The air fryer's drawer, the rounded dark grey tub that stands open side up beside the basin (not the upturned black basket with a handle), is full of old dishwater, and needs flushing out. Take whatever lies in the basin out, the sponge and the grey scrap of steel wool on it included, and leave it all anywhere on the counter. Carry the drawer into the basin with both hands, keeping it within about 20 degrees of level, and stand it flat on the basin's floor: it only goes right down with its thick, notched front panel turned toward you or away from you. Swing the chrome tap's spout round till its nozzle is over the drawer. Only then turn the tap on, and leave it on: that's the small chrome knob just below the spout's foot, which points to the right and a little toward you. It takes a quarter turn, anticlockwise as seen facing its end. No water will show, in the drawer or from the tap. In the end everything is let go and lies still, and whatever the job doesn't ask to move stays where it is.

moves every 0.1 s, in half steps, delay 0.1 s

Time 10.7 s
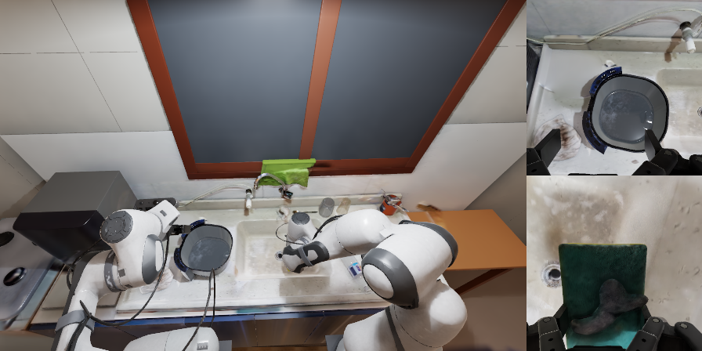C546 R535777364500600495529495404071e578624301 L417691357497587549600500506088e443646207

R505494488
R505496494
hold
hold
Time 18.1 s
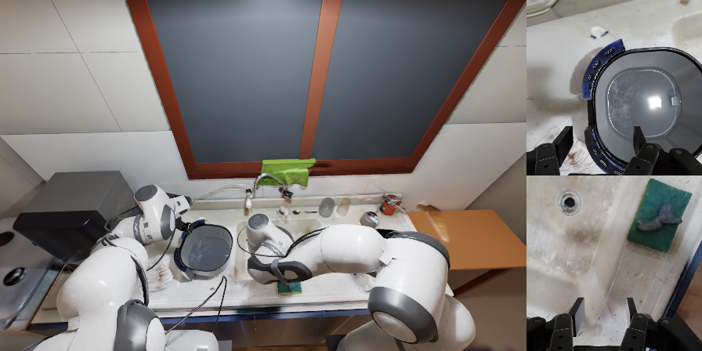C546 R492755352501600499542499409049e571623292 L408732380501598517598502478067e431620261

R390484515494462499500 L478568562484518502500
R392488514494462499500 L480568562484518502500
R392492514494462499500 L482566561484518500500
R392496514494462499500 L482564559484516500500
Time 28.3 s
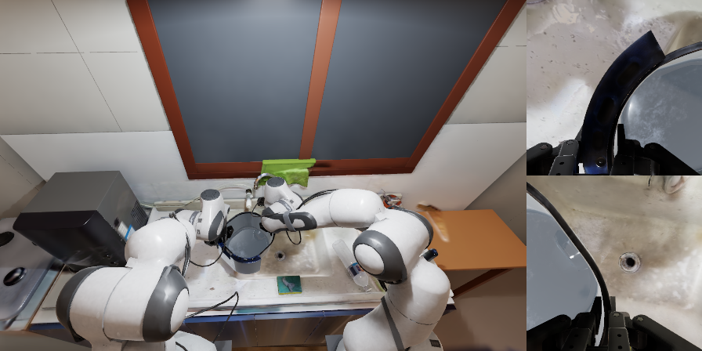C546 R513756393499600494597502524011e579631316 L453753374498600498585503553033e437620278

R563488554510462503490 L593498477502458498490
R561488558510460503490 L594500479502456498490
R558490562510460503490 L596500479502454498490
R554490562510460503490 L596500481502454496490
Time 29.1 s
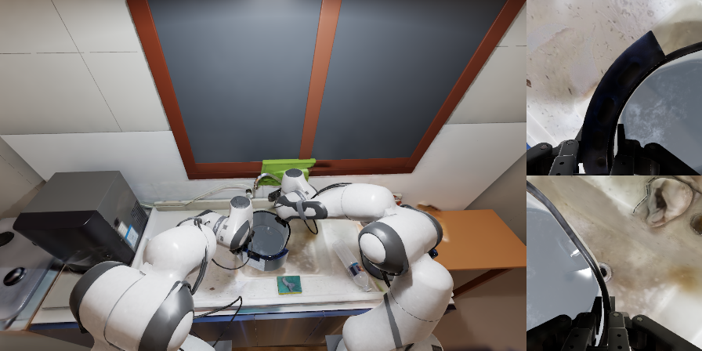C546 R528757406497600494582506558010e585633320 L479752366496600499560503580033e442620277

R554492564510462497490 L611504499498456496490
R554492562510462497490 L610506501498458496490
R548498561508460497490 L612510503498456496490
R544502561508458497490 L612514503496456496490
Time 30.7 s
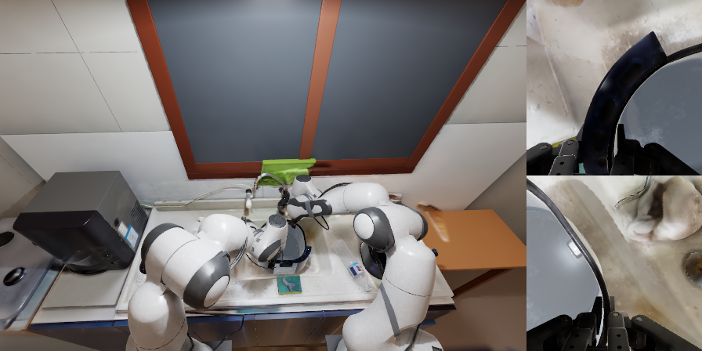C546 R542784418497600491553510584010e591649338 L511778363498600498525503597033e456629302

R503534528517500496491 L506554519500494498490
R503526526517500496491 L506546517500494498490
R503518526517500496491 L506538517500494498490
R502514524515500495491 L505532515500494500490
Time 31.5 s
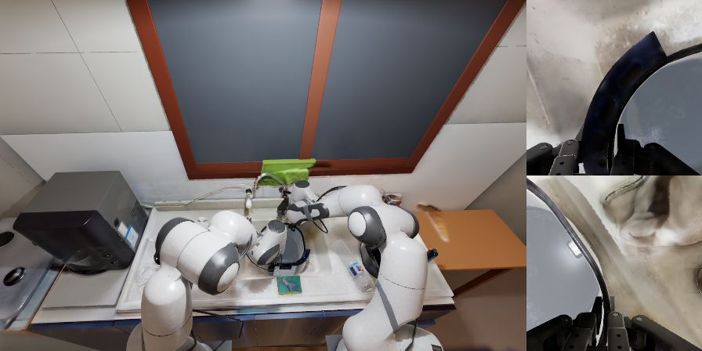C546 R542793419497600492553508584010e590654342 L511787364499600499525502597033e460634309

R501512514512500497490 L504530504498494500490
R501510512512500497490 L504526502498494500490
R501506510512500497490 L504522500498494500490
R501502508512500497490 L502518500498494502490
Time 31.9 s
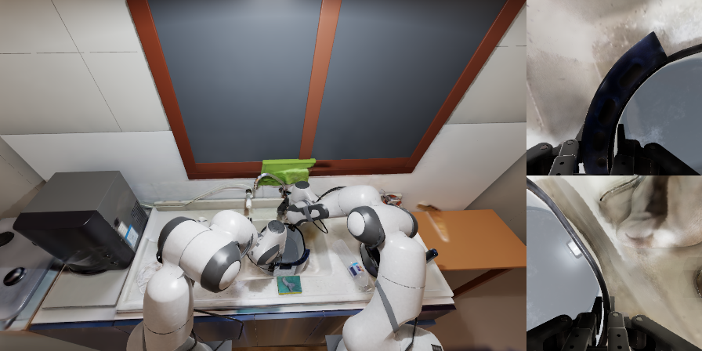C546 R542794420497600493553508585010e590655343 L511789365499600499525501597033e460635310

R501500508512500497490 L502516498498494502490
R501500508513500495490 L502516498498494502490
R501500508513500495490 L502516498498494500490
R501498506510500497490 L502514498
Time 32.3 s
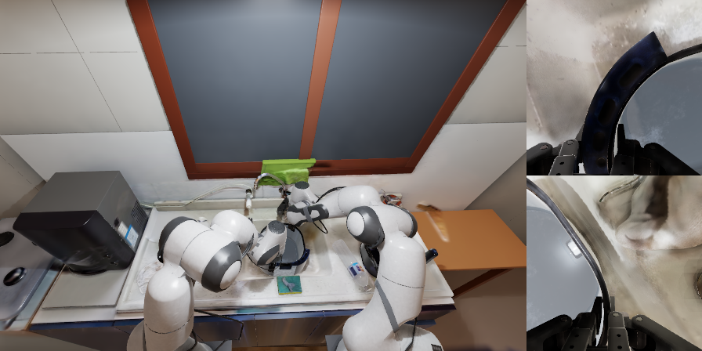C546 R542795420498600494553506585010e590655343 L512790365499600499524501597033e461635310

R502496504508502499490 L500510498
R504492502 L498508498
R504492500 L498506498
R502492500 L498504498
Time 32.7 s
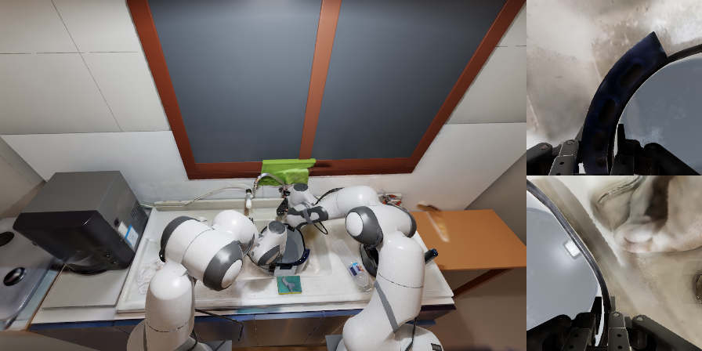C546 R542795421499600497553503585011e589655343 L512791365499600499523501597033e461636311

R502492500 L498504496
R502492500 L498502496
R500492500 L496502496
R500492500 L496502496
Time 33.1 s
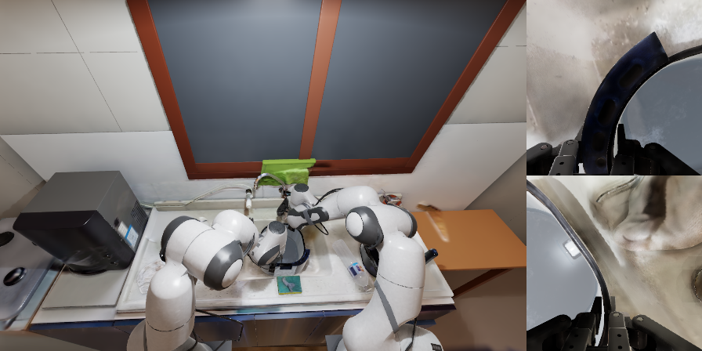C546 R542795421498600498553503585011e589655342 L512791365499600499523502597033e461636311

R500492500 L496502496
R500492500 L496502496
R500492500 L496502496
R500494500 L496500496
R500494502 L498500498
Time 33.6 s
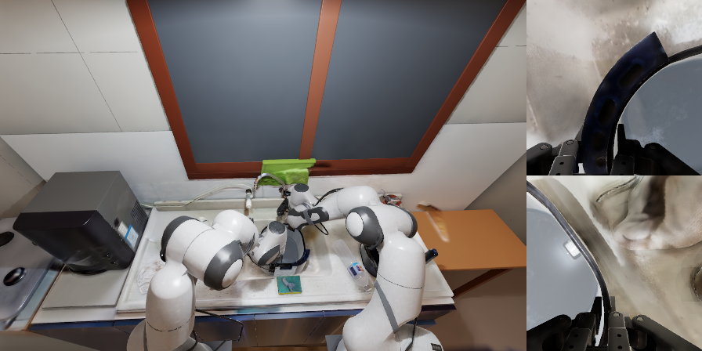C546 R542795421499600498554502584011e589654342 L512791365499600498522502597033e461636311

R500496502
hold
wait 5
R502498502500498500525 L498500498500500502525
R502498502498498500525 L498500498500500502525
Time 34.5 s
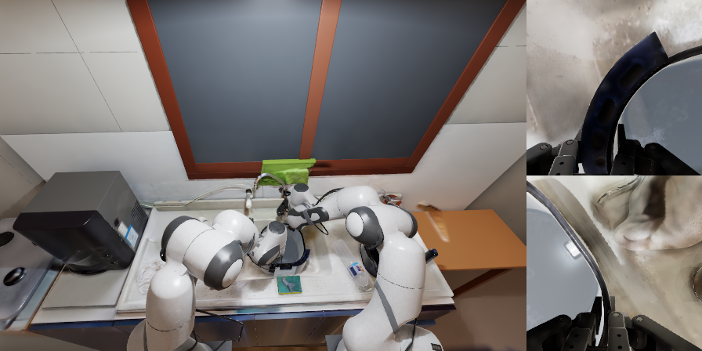C546 R542794421499600498553502584011e589654342 L512791365499600498522502598033e461636312

R502498502498498500524 L498500498500500502525
R498502502500498502517 L502498498500504500517
R494510499500498502508 L506498499500506500508
R492516497 L506498499500506500500
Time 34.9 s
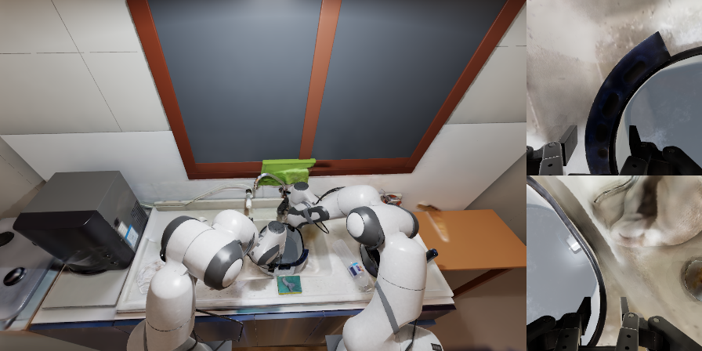C546 R543792421500600498553501584035e589653341 L511791365498600498519503598059e461636312

R492516497 L506498499500506498500
R494514499 L506498499500506498500
R494512501 L504498498
R493508505
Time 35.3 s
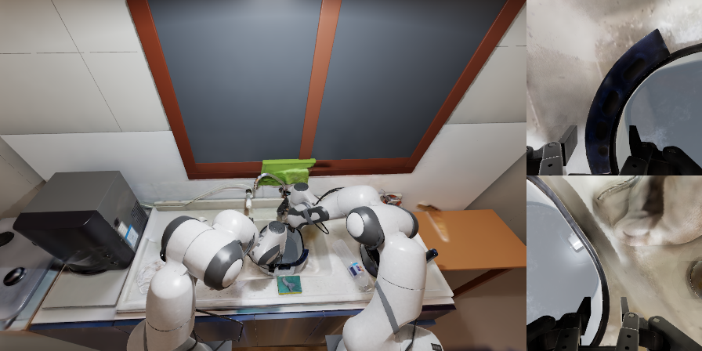C546 R543794420500600497553502585035e589653341 L511791365498600497521503598059e461636312

R493504507
R495502510
R497472510 L500468502
R497444510 L500436502
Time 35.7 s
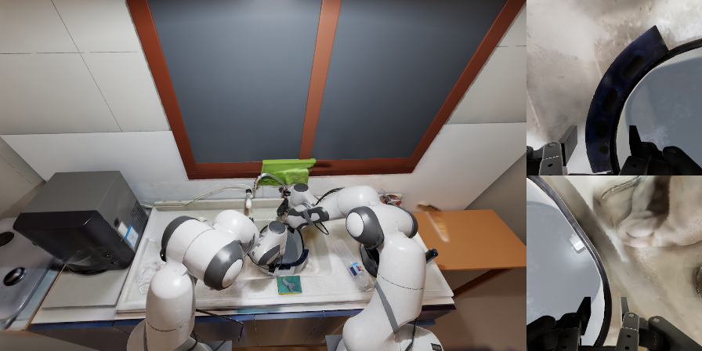C546 R542794420499600498553503585035e589653341 L512791365499600498522503597059e461635310

R504406504 L495406508502502500500
R514374497 L489384513504506502500
R525380486492514499521 L478390520510520503500
R531400475484526502521 L472404523516532504500
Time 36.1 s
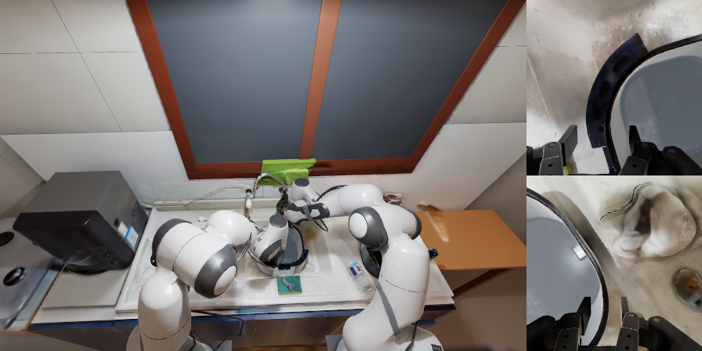C546 R540782423496600499554503584038e590649338 L512777368499600500526501596059e457631304

R533426467477536506519 L463422525518540504500
R531448467475542508510 L455436526520546506500
R529456469473546507500 L451442529521548508500
R527456472473550507500 L450442535524548506500
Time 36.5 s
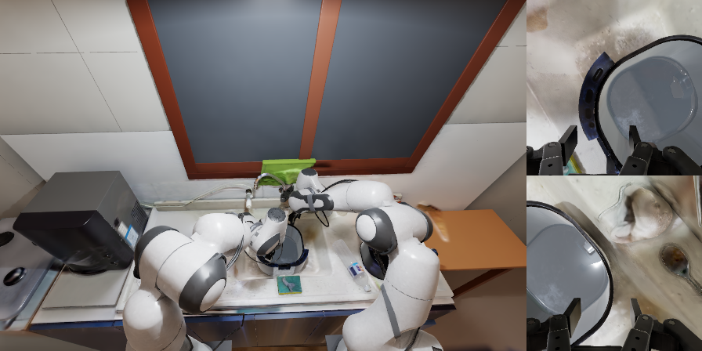C546 R543773421489599490567515572057e592645334 L509766373499600509546493588059e453626296

R523454474473552507500 L454440538526550504500
R523450474473552507500 L456438540526550504500
R523448472471552507500 L456438540526550504500
R525448472471552507500 L456438540526550504500
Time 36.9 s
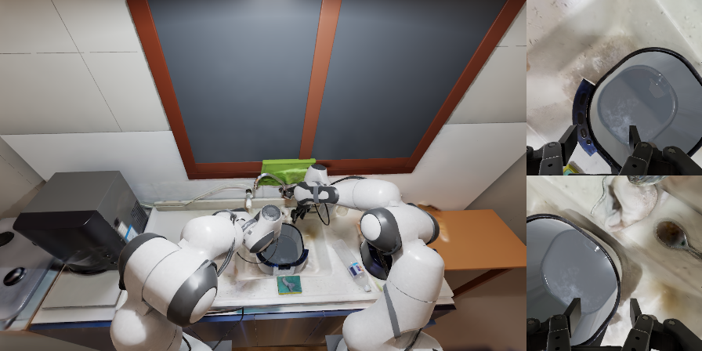C546 R546768418479596482581527552057e595644333 L504757380500598519567486573059e449623290

R525448472471552507500 L458440540526550503500
R523448472471552507500 L458442540526550503500
R523448470471552507500 L460444538526550504500
R523446470471552507500 L462446539526550504500
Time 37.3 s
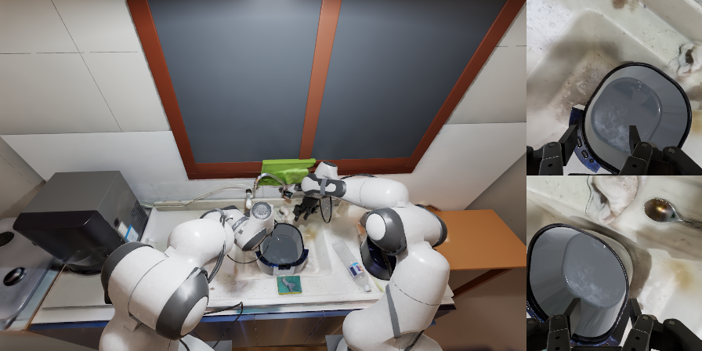C546 R548763417468592477588538527057e598642331 L499748387505595530583480551059e446621285

R521448470469552507500 L464448539526550503500
R521448468469550507500 L466450539524550502500
R521452468469550509500 L468452539524548502500
R521454470469550509500 L470454539524548502500
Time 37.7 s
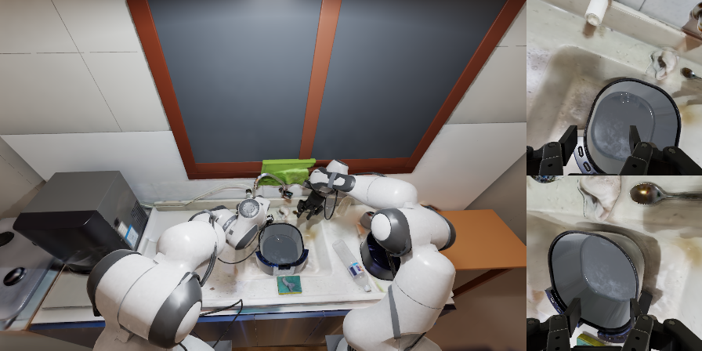C546 R550757416455586475589546501057e601641329 L495740394512591539594477525059e443620281

R521458468469552507500 L474454540524548502500
R521460468467552507500 L478456542524550502500
R519462466467550507500 L477456548524550502500
R519462468467550507500 L477456554524550502500
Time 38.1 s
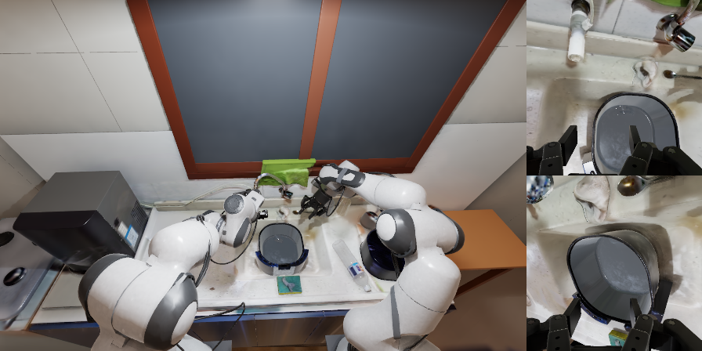C546 R552753416444580477583551477057e603640327 L491734401520587544597477502059e442620280

R519466470467550507500 L478456562524550502500
R519466470467550507500 L479456570524550504500
R517468471467550507500 L483460577524550504500
R517470473465550507500 L484466583524550504500
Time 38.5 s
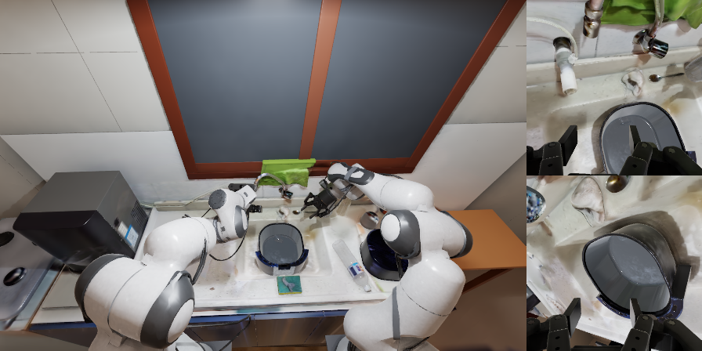C546 R553749416433572483569552449057e605638324 L487726409533581548593479471059e440620282

R514470477465550507500 L486476587522550506500
R514470481467550507500 L485482591522548506500
R511472487467550507500 L483486593522548506500
R511474491467552507500 L481488595522546506500
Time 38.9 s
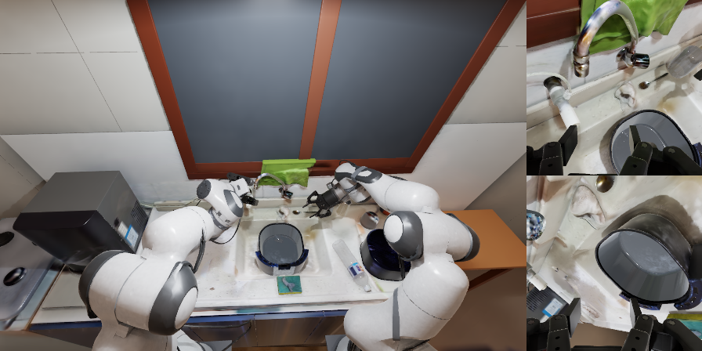C546 R554745417425565491551548428057e606636322 L485720419545576547582485445059e441621286

R510480497467552507500 L475492596521546508500
R508484503467552507500 L473494596521546508500
R505490507467552507500 L481504595519542508500
R505492511467552507500 L491514594518540506500
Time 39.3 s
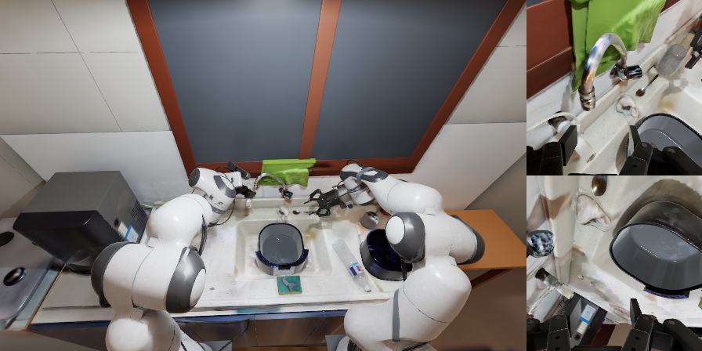C546 R554743420419559501528541413057e606635320 L484716430555572543566495425059e443623293

R503494514467552507500 L514538586512526505500
R500496516467552509500 L532558581506512505500
R498498518467552509500 L541570570
R494498520467550509500 L546572561
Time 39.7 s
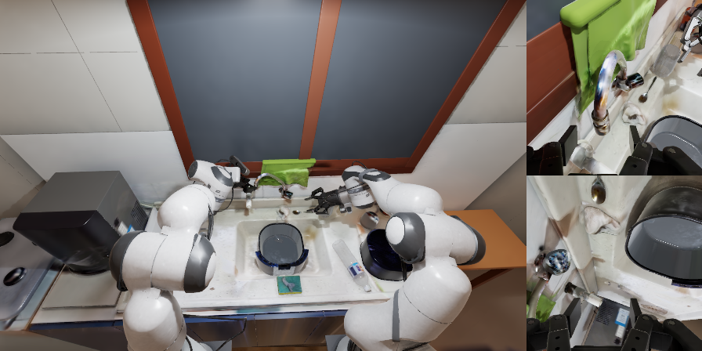C546 R554742426418555515503530405057e605635320 L488718439560569540556500417059e447627302

R492500521467550509500 L528558547
R488498523467550509500 L506542537498494504500
R486498523467550511500 L497530512500488504500
R486500521467550511500 L497522490500480504500
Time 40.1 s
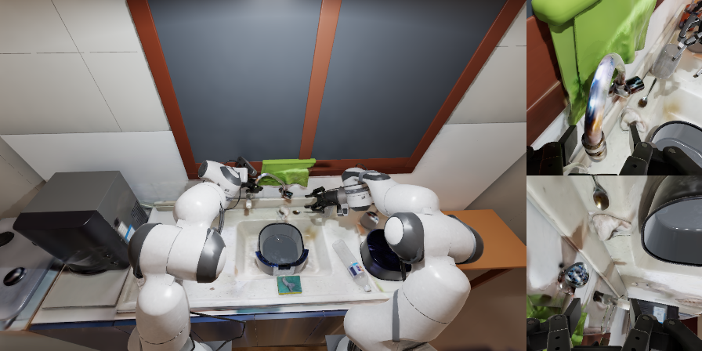C546 R553743432419552528478518404057e604635320 L494722442560570539555499416059e450630307

R484500521469546511500 L512522461498470504500
R484502519471544509500 L525524432496464504500
R487500511475534508500 L521520428496466504500
R480506522482522504500 L526516418494464501500
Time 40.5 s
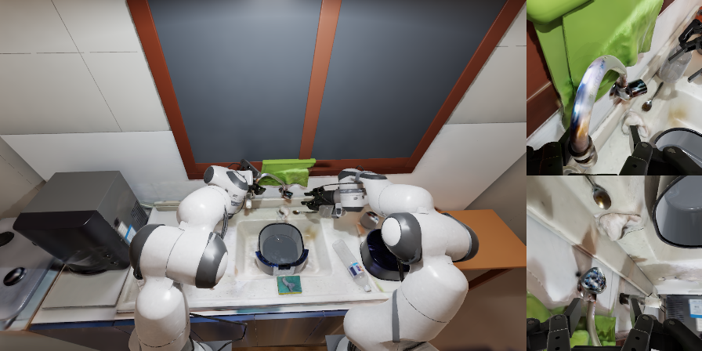C546 R551744438424551539458506410057e602635321 L499724438555570547564502423059e452629304

R472512536486512503500 L530512417494460499500
R472514539490508503500 L523512428494464499500
R472514543492506503500 L533512429494462499500
R474518542494504503500 L541512434494460499500
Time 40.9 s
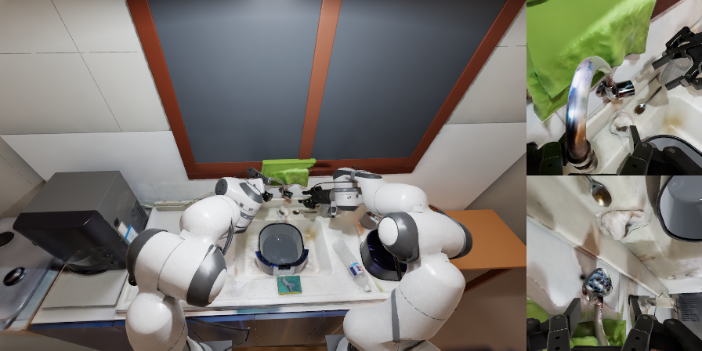C546 R547745441425553540454503411057e601636323 L506724429548570554574501433059e453626297

R481514534494504503500 L531512445496464500500
R488510525494502503500 L541512450496464500500
R492506517494502501500 L540512458496464502500
R497502512492502501500 L527512470496470502500
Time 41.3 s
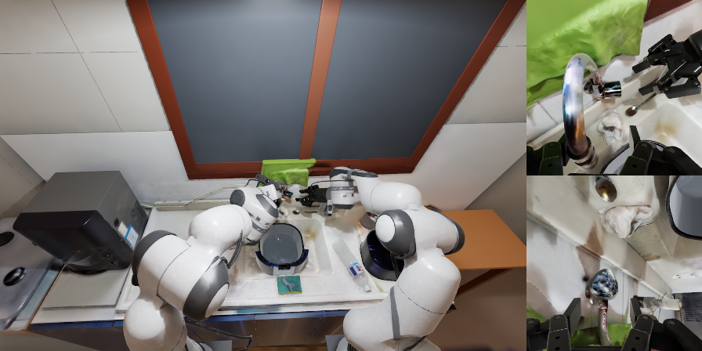C546 R545747445425552541454503411057e602639327 L515724422539570559583500444059e456626294

R497502508492502501500 L520512478498472500500
R498502504492502499500 L524514484500474500500
R498502502492502499500 L527514491500474500500
R498502502494502499500 L533512493502476502500
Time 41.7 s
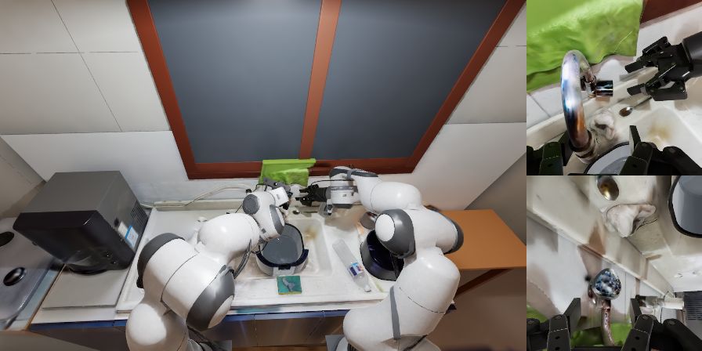C546 R545746445425552541453502412057e602639327 L521724418534571561588499453059e461626290

L532510497502480502500
L528508501504482502500
R502504500 L515506508504486502500
L511500513504488502500
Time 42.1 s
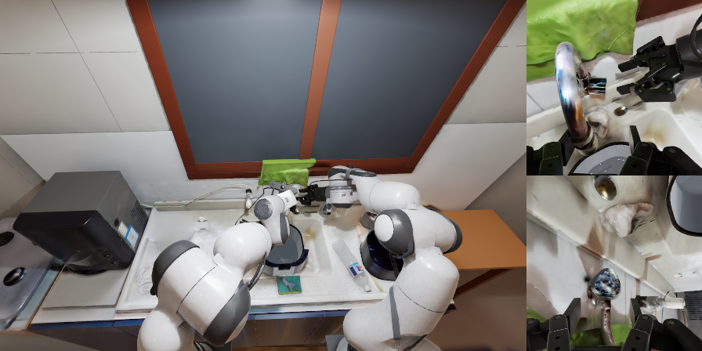C546 R545747446425553540453500412057e601639327 L526726415529572563591499459059e469628286

L511496515504490502500
L515492515504492500500
L519492514502494500500
L523492514502494500500
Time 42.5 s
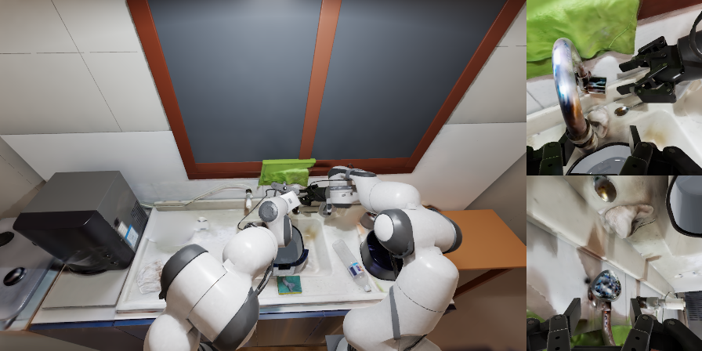C546 R545747446425553540453500412057e601639327 L528726416527572564592500461059e473629284

L519492514502494500500
L513490513504494500500
L509492513504496500500
L505490513
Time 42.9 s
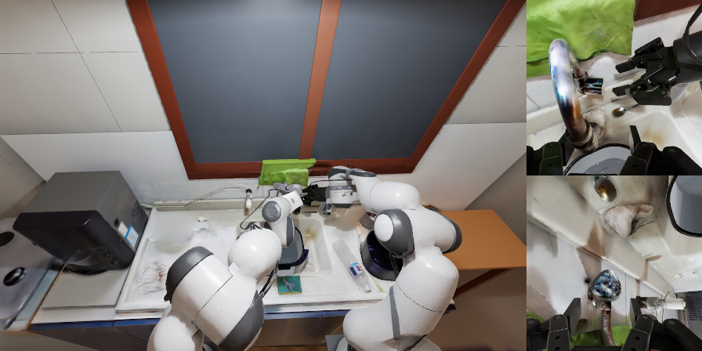C546 R545747446425553540453500412057e601639327 L530726416527572564593500462059e475630284

L503490512
L503490512
L503492510
L501494508
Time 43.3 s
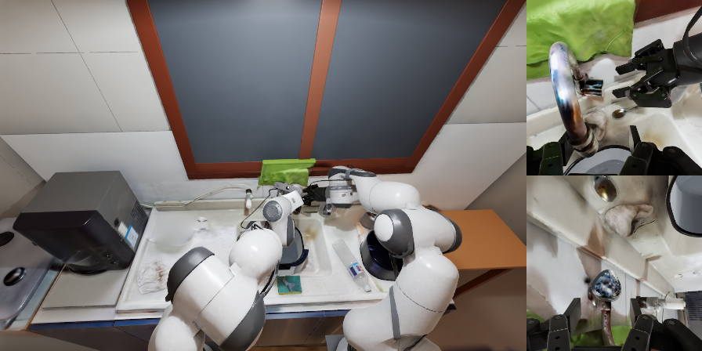C546 R545747446425553540453500412057e601639327 L530726416526571565593500463059e475631284

L500498504
hold
hold
hold
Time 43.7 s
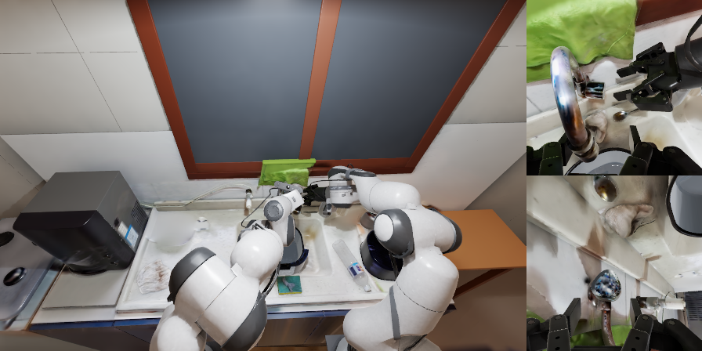C546 R545747446425553540453500412057e601639328 L530725417526571566593500463059e476631283

hold
hold
R487510505 L490476481500500500530
R475520512 L482456460500500500530
R470524515 L483456452498500500527
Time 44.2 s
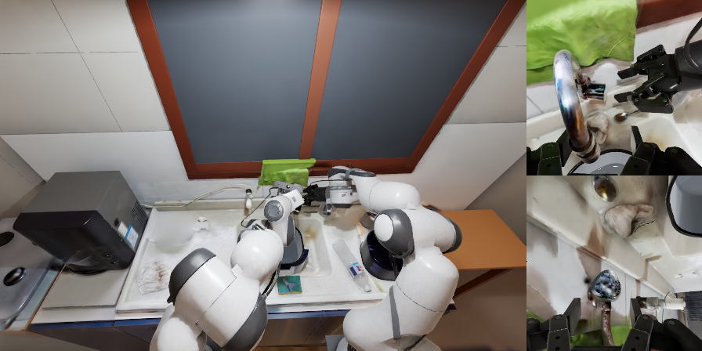C546 R544747446425553540453500412057e601640328 L529721417525570567593502464072e476630280

R468526519 L463470444490500499517
R470526521 L441482444484498500507
R472526523 L419484448482496502500
R480518520 L438496460484498500500
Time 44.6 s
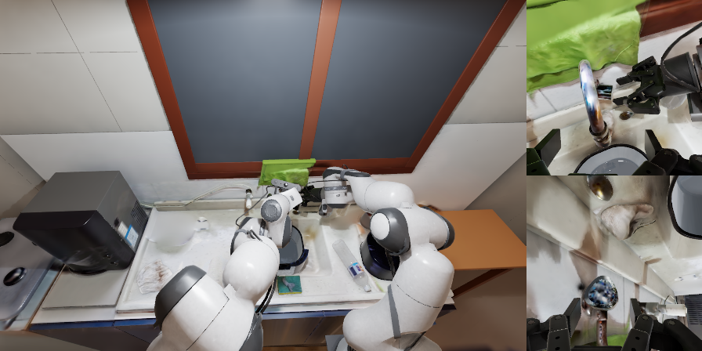C546 R540751447425554539453500412057e600642331 L522714411522571566594502466088e473628271

R480514520 L436508472482498500500
R482512518 L431518483480498502500
R480512520 L416518492478496502500
R482510516 L432512497484498502500
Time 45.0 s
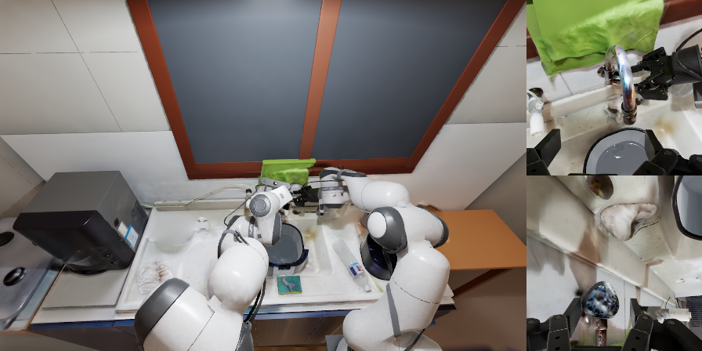C546 R537754449425554539453500412057e599645334 L510714409519577561595500470088e469626266

R482510516 L430512497483500504500
R482510516 L430512497483502504500
R480510518 L420510498481502506500
R482508516 L436508500485502505500
